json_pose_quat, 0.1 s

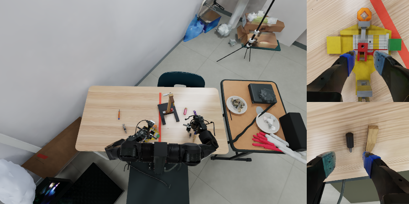R 240 -255 50, -16 3 -99, -23 -97 1, 37. L 232 69 66, 42 -26 -87, -50 -86 1, 25. Camera -160 24 1328, 46 2 -89, 4 -100 0
{"right": {"position": [0.240, -0.255, 0.050], "rotation": [0.006, -0.989, 0.118, 0.084], "gripper": 0.037}, "left": {"position": [0.232, 0.069, 0.066], "rotation": [0.073, 0.933, -0.251, 0.246], "gripper": 0.025}}

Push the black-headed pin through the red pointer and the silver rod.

{"right": {"position": [0.241, -0.254, 0.039], "rotation": [0.010, -0.989, 0.118, 0.089], "gripper": 0.027}, "left": {"gripper": 0.024}}
